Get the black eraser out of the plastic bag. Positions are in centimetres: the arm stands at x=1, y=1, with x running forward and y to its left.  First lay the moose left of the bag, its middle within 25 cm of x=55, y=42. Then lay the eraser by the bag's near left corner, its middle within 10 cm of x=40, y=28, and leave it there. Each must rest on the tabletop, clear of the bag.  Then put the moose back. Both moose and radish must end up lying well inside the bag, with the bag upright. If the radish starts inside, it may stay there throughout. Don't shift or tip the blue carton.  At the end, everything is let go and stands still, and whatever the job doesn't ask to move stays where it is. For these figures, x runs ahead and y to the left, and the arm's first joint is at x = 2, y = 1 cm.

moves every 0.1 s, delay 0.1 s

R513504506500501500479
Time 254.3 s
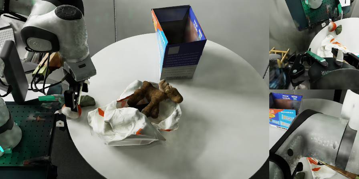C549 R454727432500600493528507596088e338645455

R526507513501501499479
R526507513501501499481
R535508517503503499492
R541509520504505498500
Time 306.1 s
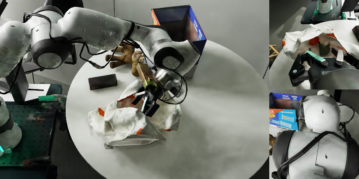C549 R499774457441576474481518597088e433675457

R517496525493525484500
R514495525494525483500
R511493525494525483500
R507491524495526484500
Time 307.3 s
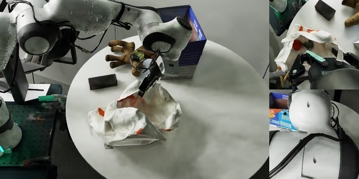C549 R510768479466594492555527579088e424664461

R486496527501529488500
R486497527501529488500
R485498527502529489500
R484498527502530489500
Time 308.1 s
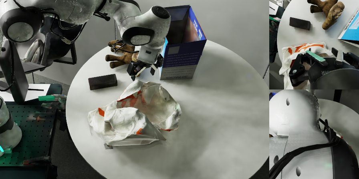C549 R507767499486599504590511542088e412655463

R483500528506530491500
R483500527506530492500
R483501528507530492500
R484501528508530492500
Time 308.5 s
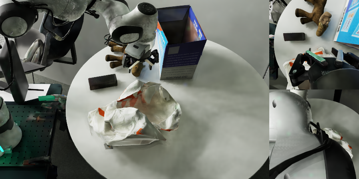C549 R505768509496599509598502518088e407652464

R484502528508530493500
R485502524508528494500
R487501518507523495500
R489502513507519496500
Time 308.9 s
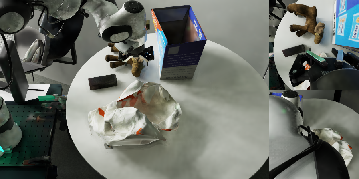C549 R502770520507599515599494492088e403650466

R492503509506516497500
R493504506506514498500
R494504505505512498500
R494504505505511498500
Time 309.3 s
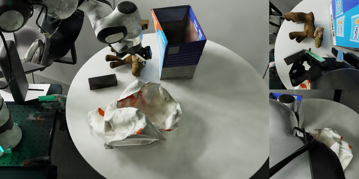C549 R501771524510598517598493483088e402650467

R495505505504511498500
R495505506504511499500
R496505505504510499500
R497504503504509499500
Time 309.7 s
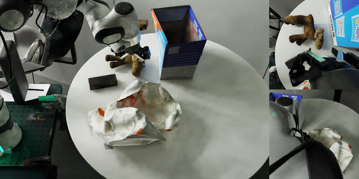C549 R500772526512598518597492477088e402650468

R498504501504507499500
R499503499503506499500
R499503499503506499500
R499502499503506499500
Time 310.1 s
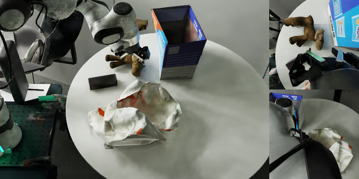C549 R500773527513597519596492475088e402650468

R499502499503506499500
R498502498502504500500
R498501498
R498499499
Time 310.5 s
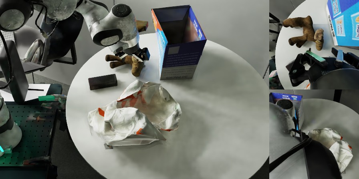C549 R500774527514597520595492471088e402650468

R499498499
R499498499
R499497499
R499497499
R503509503500498500479
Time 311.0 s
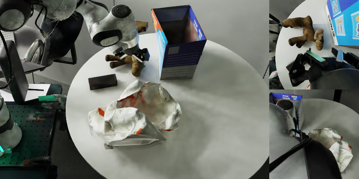C549 R500774526515597520595492470088e402650468

R506519505500497500479
R508526507500496499481
R509530509500495499492
R509529509500495500500
